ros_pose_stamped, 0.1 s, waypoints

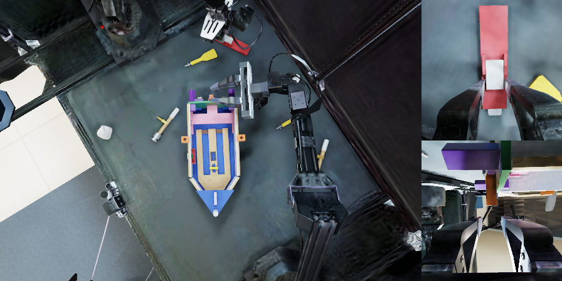R 108 112 134, -82 46 -33, -50 -87 3, 26. L 255 288 26, 17 -28 -95, -84 -54 1, 21. Camera -4 -55 863, 5 8 -100, 85 -52 0
right_pose: {position: {x: 0.1085, y: 0.1121, z: 0.1338}, orientation: {x: -0.786, y: 0.218, z: 0.562, w: 0.137}}
right_gripper: {position: 0.0256}
left_pose: {position: {x: 0.2549, y: 0.2881, z: 0.0261}, orientation: {x: 0.865, y: -0.473, z: 0.142, w: 0.085}}
left_gripper: {position: 0.0214}

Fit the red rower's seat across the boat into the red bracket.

right_pose: {position: {x: 0.1090, y: 0.1123, z: 0.1335}, orientation: {x: -0.785, y: 0.217, z: 0.564, w: 0.137}}
right_gripper: {position: 0.0263}
left_pose: {position: {x: 0.2538, y: 0.2805, z: 0.0734}, orientation: {x: 0.865, y: -0.470, z: 0.151, w: 0.088}}
left_gripper: {position: 0.0000}
